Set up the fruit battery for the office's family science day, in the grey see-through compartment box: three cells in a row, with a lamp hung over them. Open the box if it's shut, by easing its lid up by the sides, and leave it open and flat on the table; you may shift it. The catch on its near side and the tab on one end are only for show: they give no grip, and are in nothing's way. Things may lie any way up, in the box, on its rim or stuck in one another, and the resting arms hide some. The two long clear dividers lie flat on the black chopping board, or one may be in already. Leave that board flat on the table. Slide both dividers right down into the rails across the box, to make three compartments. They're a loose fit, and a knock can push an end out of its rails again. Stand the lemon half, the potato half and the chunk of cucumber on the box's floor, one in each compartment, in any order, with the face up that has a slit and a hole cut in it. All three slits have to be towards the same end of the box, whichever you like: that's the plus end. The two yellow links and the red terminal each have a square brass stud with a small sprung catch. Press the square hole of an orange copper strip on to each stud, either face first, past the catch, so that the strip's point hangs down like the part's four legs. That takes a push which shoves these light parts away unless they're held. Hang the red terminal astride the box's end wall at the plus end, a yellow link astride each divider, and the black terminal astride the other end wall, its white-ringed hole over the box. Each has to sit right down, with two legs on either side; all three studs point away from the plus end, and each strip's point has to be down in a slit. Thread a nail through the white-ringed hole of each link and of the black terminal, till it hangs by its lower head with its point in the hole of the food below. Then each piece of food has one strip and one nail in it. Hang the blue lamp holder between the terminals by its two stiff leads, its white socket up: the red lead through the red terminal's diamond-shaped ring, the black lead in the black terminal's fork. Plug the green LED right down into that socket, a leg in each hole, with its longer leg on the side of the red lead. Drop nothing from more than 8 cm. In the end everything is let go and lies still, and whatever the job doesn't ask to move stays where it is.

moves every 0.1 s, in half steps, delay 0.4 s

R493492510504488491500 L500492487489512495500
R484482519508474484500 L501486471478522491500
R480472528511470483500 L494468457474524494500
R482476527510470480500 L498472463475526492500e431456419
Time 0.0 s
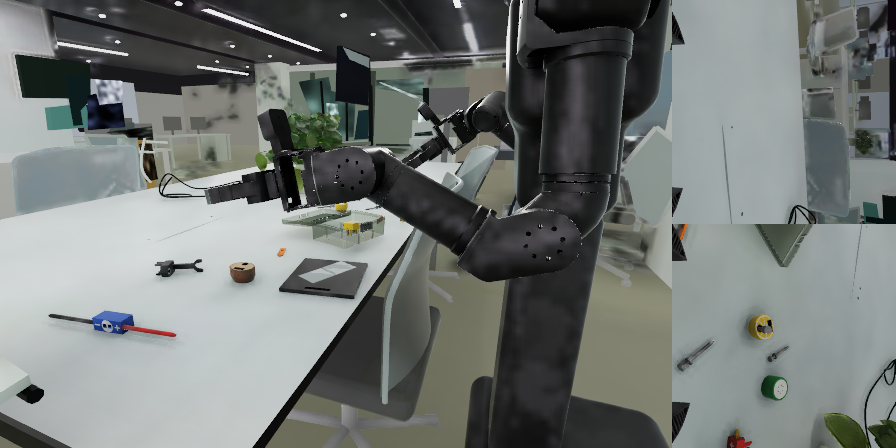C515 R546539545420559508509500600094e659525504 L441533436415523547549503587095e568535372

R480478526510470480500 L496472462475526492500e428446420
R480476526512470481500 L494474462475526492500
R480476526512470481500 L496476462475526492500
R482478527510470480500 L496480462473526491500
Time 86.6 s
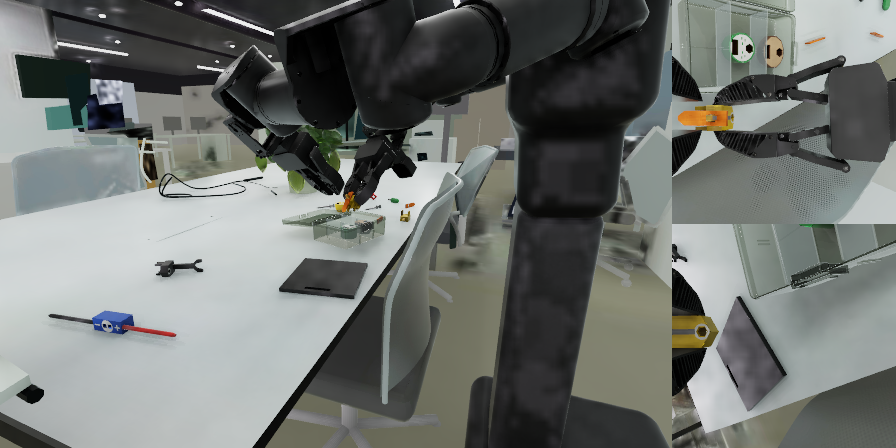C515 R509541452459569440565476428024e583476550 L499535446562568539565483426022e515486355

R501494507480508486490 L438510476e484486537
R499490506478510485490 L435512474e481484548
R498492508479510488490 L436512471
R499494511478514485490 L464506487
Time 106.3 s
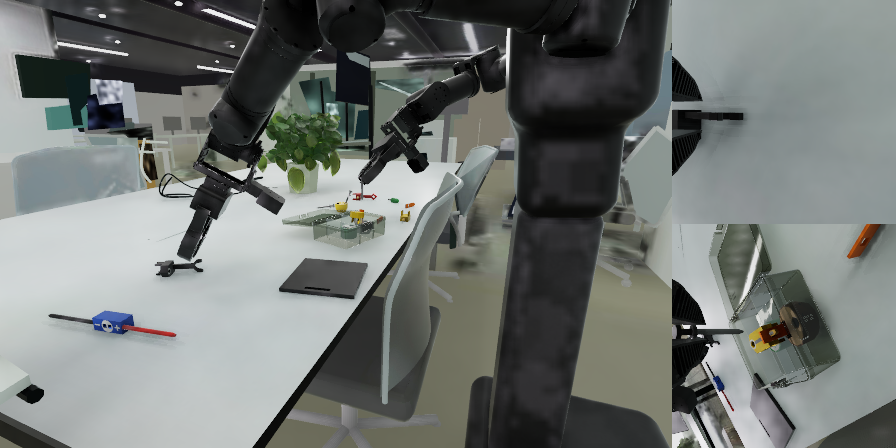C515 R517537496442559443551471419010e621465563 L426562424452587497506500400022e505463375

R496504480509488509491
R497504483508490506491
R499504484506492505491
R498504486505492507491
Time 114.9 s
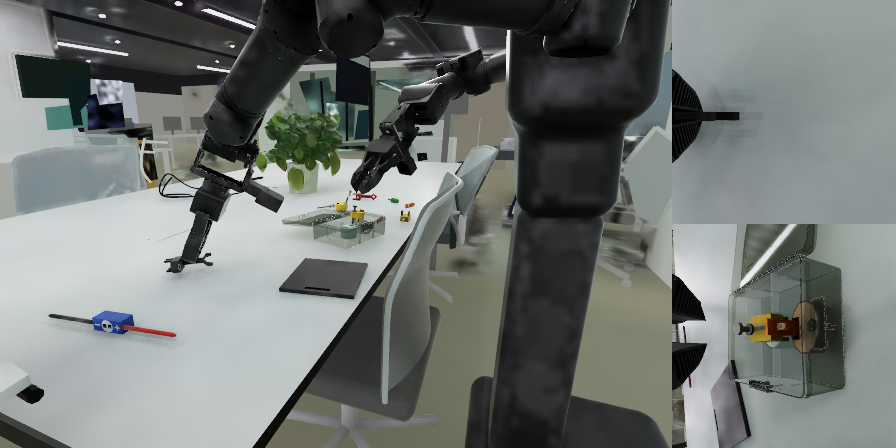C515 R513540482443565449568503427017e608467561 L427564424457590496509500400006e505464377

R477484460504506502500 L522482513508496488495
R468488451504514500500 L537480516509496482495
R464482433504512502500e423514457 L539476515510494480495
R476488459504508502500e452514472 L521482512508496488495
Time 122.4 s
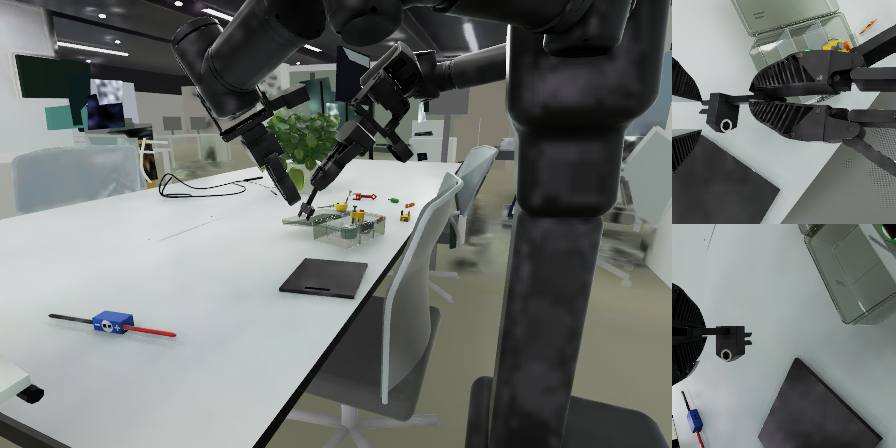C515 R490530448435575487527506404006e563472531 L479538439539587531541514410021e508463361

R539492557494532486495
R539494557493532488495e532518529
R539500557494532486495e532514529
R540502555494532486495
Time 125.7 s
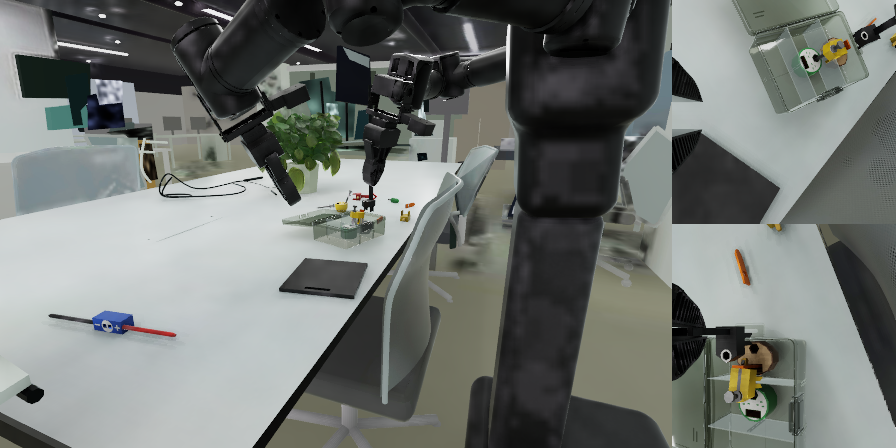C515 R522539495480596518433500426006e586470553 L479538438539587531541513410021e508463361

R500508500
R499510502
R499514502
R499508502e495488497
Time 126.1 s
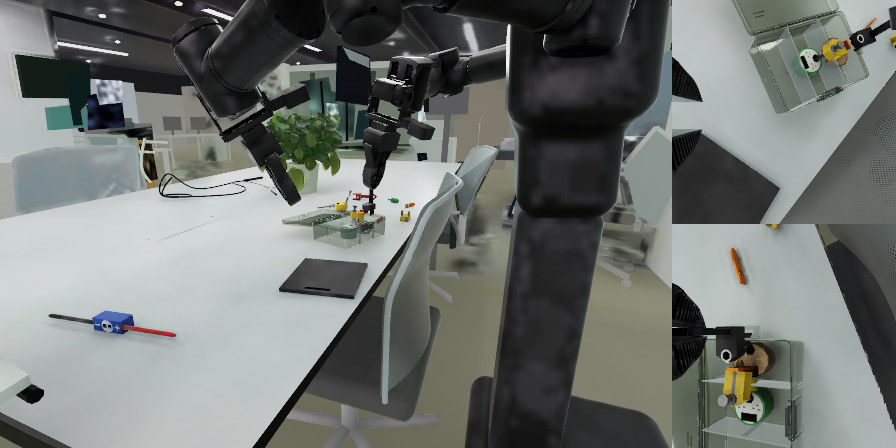C515 R522541495481596518433500426006e585468552 L479538438539587531541513410021e508463361

R500508500e495486497
R500508500
R500506500
hold
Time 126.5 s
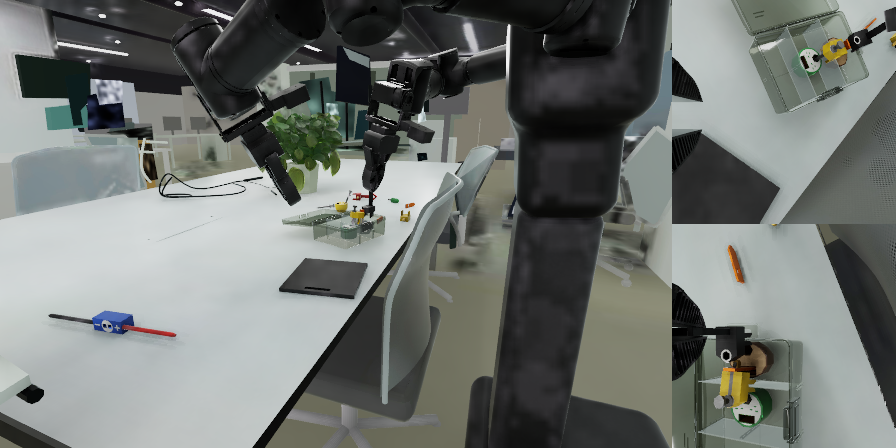C515 R522543495481596518433500426006e585468552 L479538438539587531541513410021e508463361

hold
hold
R500500500500500500514
R500500500500500500509
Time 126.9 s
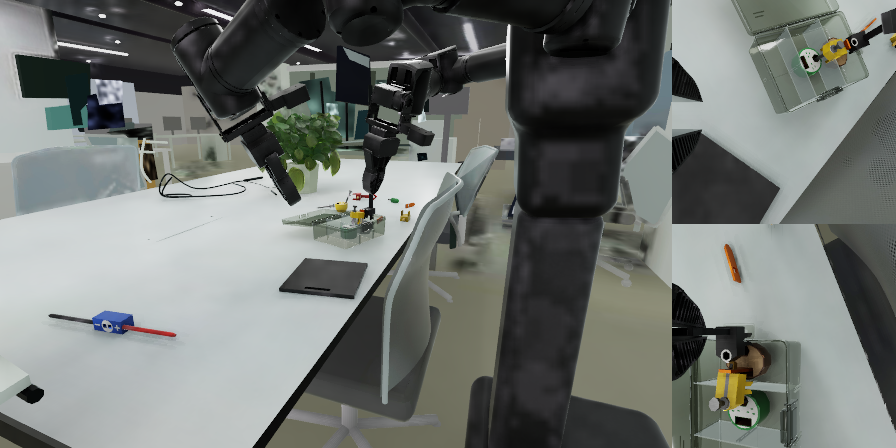C515 R522544495481596518432500426006e584467552 L479538438539587531541513410021e508463361

R500500500500500500507
hold
hold
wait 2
R504484497
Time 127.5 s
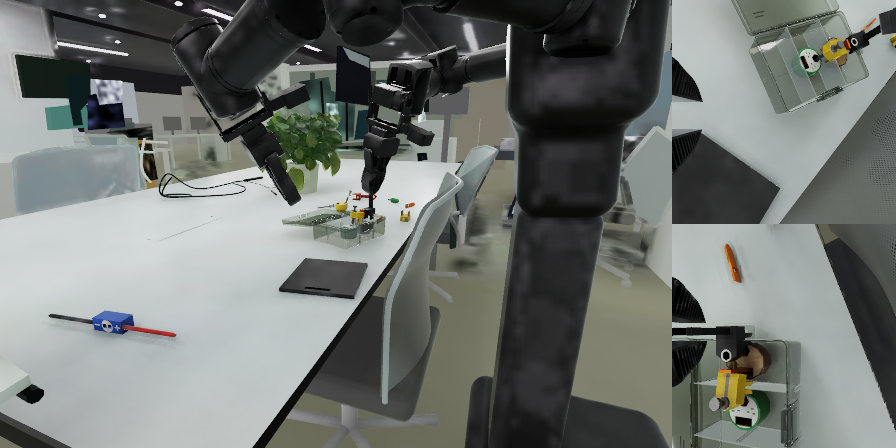C515 R522544495481596518432500426014e584466552 L479538438539587531541513410021e508463361

R505468494
R506456492
R505456494
R502472496
R500488500
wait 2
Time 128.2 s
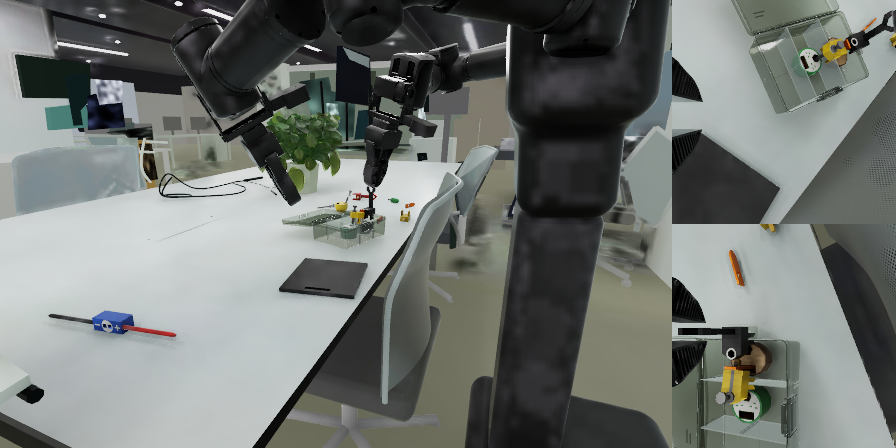C515 R524538494481597518433501426014e584465552 L479538438539587531541513410021e508463361

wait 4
R493490528499492502514
R488482556498484504514
R482478567500486504511
R483486565500486504500
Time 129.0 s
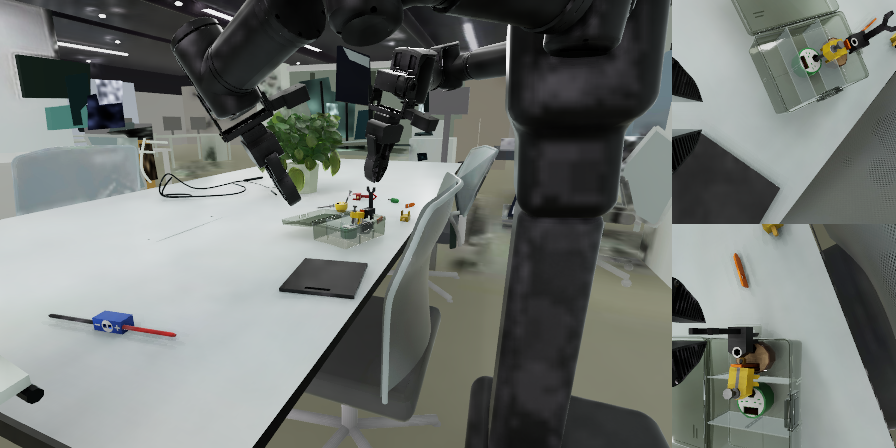C515 R524536493481596518433500426014e585463553 L479538438539587531541513410021e508463361

R484494568497482505500
R485496571500484504500
R484502573500484504500
R482506572498482504500
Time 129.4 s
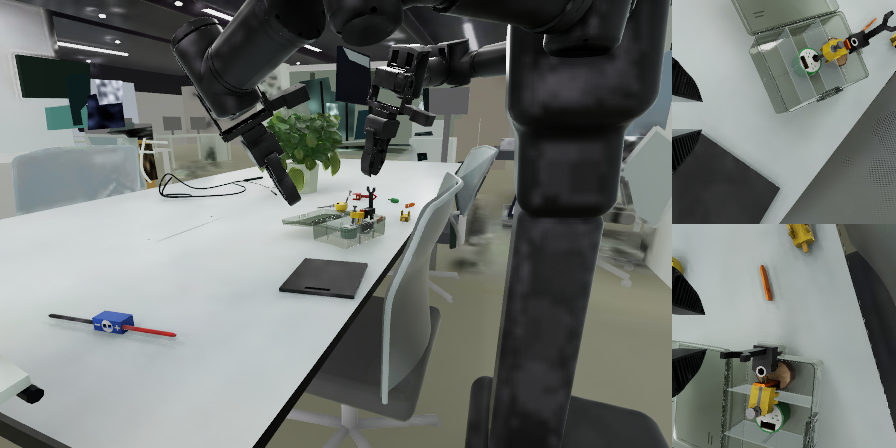C515 R522533503477596515441499419026e593460557 L479538438539587531541513410021e508463361

R486508573499486502500
R485512571500486504500
R485518571500484504500
R489520568499484502500
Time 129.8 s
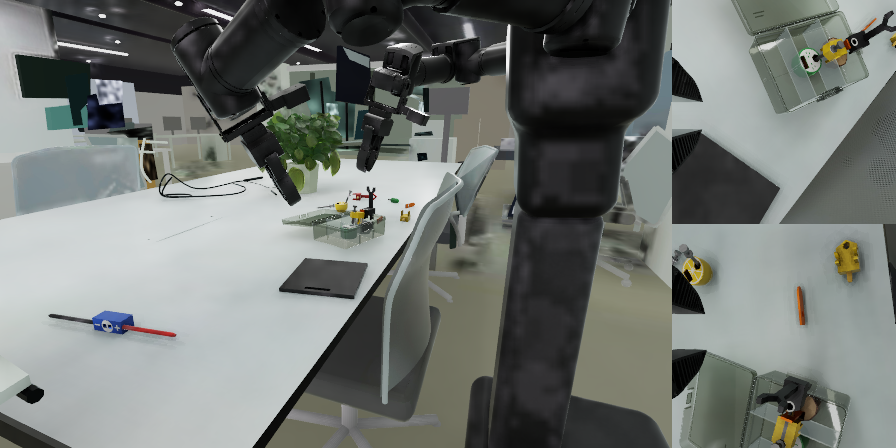C515 R519532515472595511452496412027e601459560 L479538438539587531541513410021e508463361

R490526566498484504500e508514502
R490532566500484504500e505518503
R492534556499486502500
R495520533499492502500
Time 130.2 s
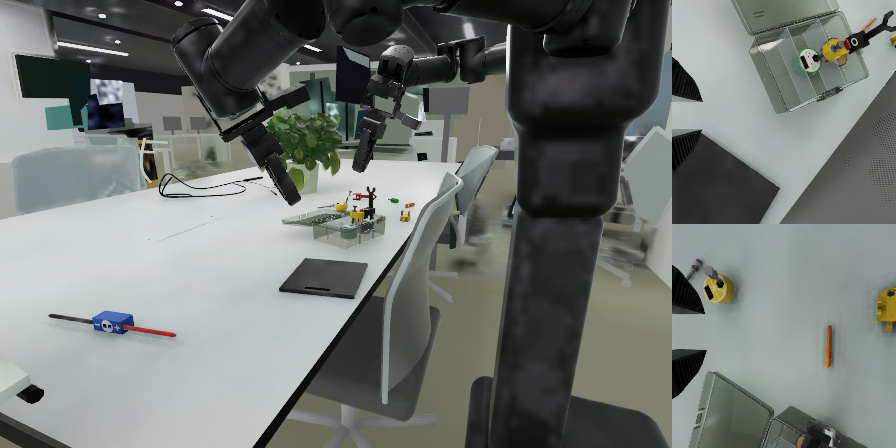C515 R516535530468595505465493406027e605458561 L479538438539587531541513410021e508463361

R497522521499494502500
R498528517500492500500
R501530521500492500500
R500524513498494499500
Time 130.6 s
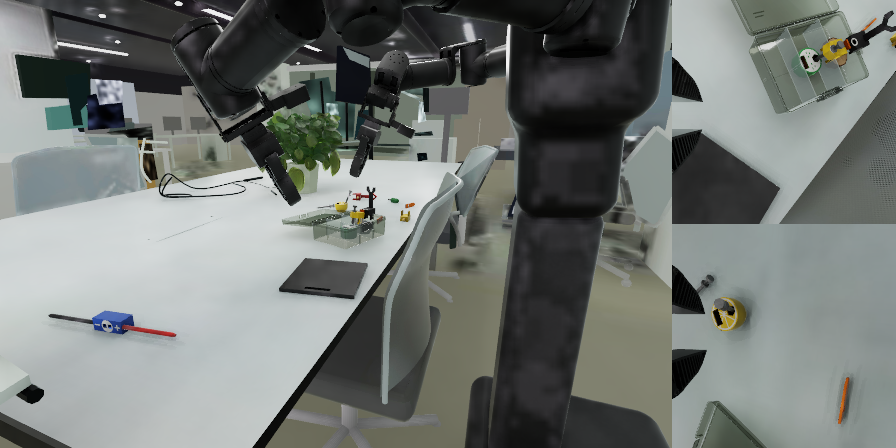C515 R514540542465594501476492403027e606460561 L479538438539587531541513410021e508463361

R501522512498496499500
R500518509500496500500
R504516506
R502516505500496500500
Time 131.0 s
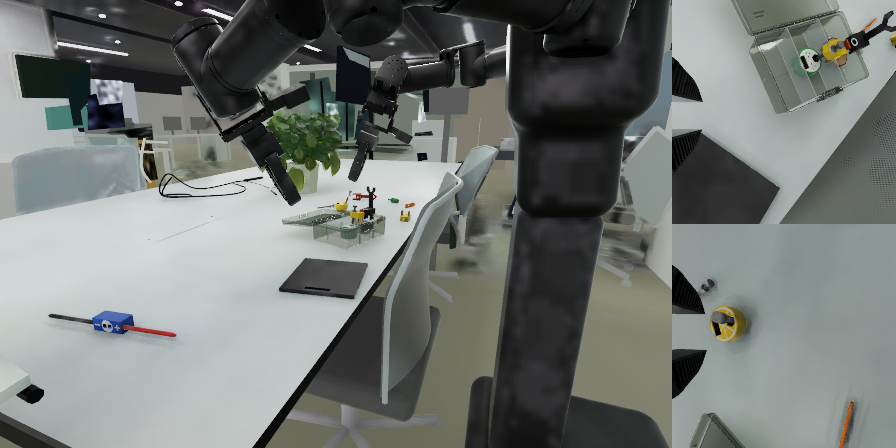C515 R512545546463593499481491402027e606461561 L479538438539587531541513410021e508463361

R501516507
R501516507499496497500
R500512504
R502508501
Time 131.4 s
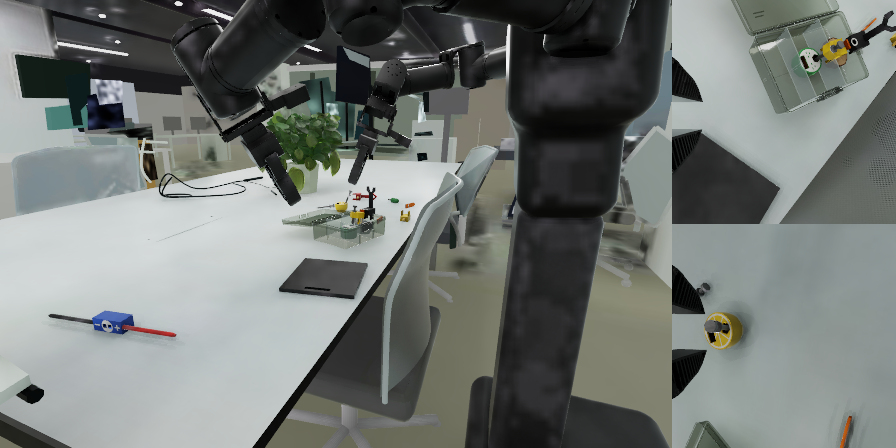C515 R512547548462593498484491402027e605462561 L479538438539587531541513410021e508463361

R504506500
R504506500
R503504499
R503504499
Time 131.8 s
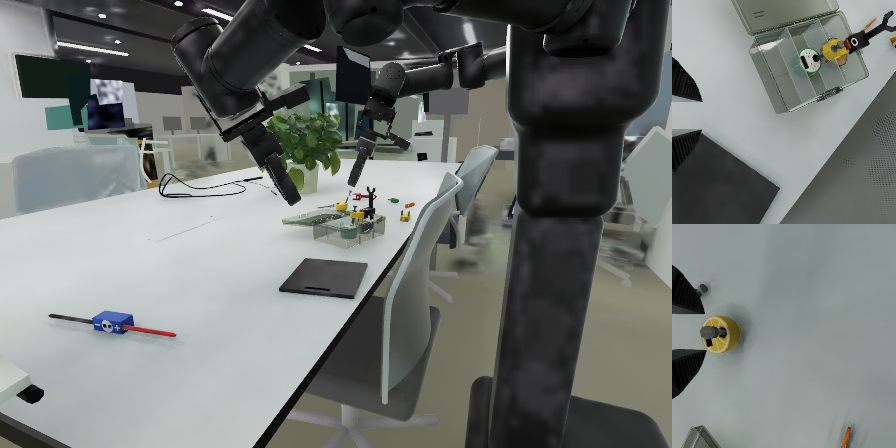C515 R512549549463593496486491401027e605463561 L479538438539587531541513410021e508463361

R503504499
R503504499
R503504499
R503504499
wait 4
R496510498502502501500
R494518499
R496518496
R496510498
R496508500500502500500
R495510502502504501500
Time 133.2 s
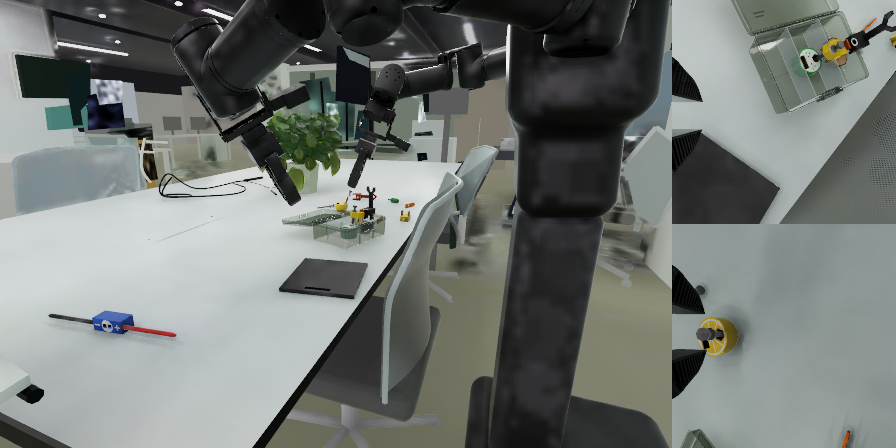C515 R512551549463593497485491401027e604463561 L479538438539587531541513410021e508463361

R496512500
R496512498
R496510498501502498500
R497506501501502498473
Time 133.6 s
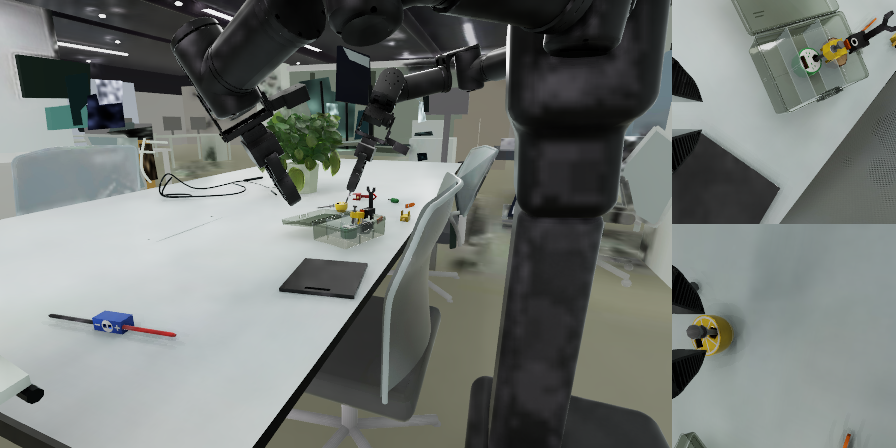C515 R511553549463593498485492402027e603464561 L479538438539587531541513410021e508463361

R498502499500502500473
R500500500499502502481
R500500500500500500490
R500500500500500500490
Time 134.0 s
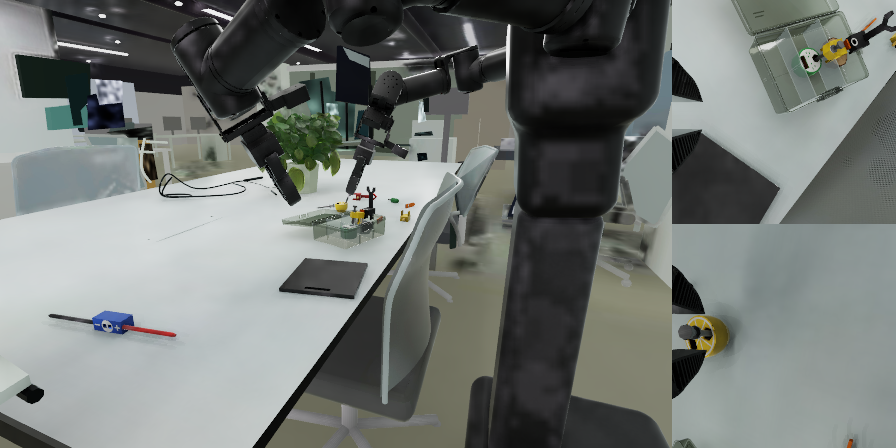C515 R510555548463593499483493402023e602465560 L479538438539587531541513410021e508463361

R500500500500500500490
hold
hold
hold
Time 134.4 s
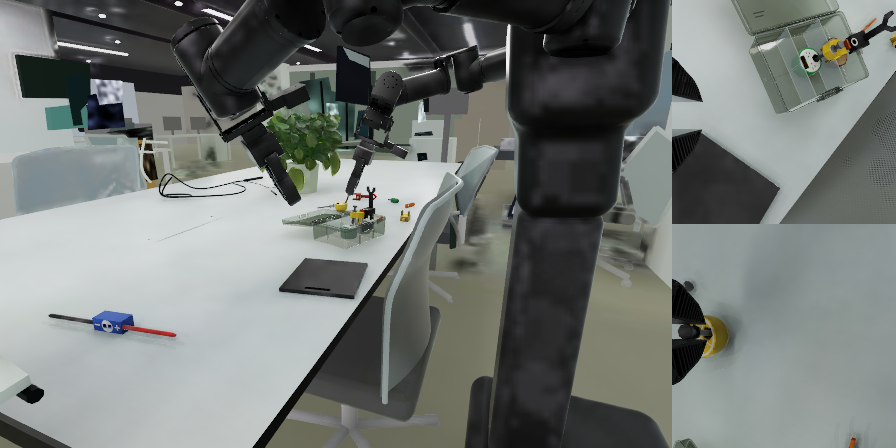C515 R510555548463593499483492402011e602465560 L479538438539587531541513410021e508463361

hold
R506482501
R511466501
R504452493499496502490
R495446482499492502490
R485452462500484500490
R476460446500478500490
R472464435498476499490
R482476464500486500490
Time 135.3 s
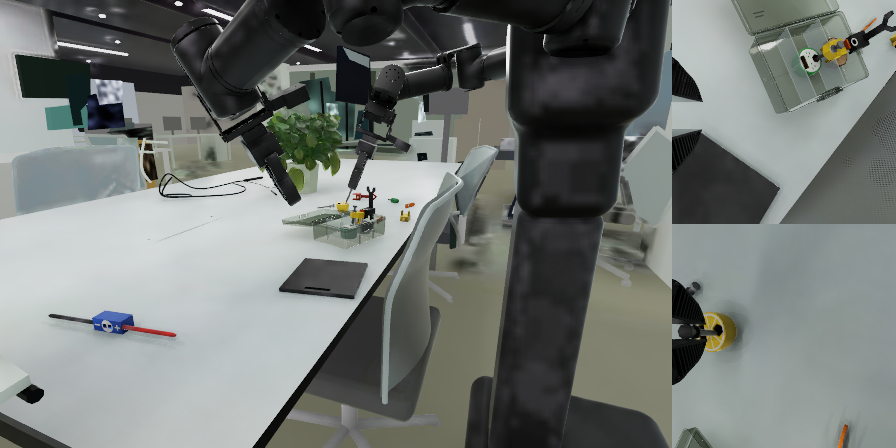C515 R512550547464593498485492402011e603463561 L479538438539587531541513410021e508463361

R485478463500484500490
R486478446499478497490
R481472439499476497490
R486476442502474496490
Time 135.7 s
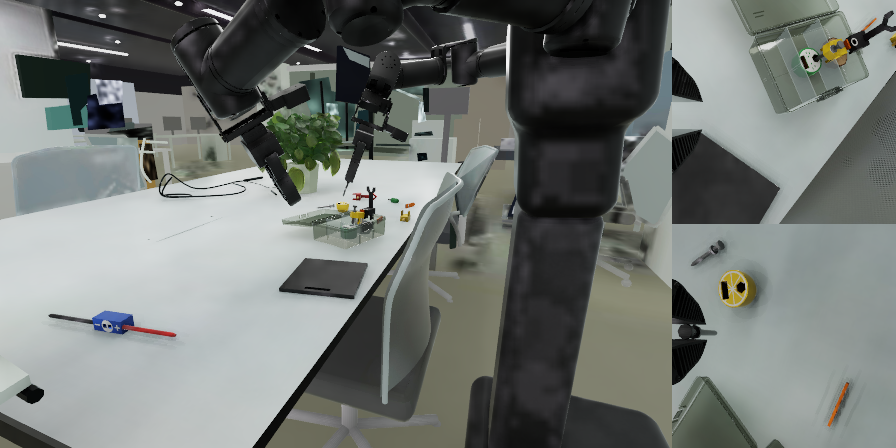C515 R509543536466594492499491400011e598460559 L479538438539587531541513410021e508463361

R489478437504472497490e457498479
R491480446501478498490e465500481
R496484445500476496490
R501486440506470492490
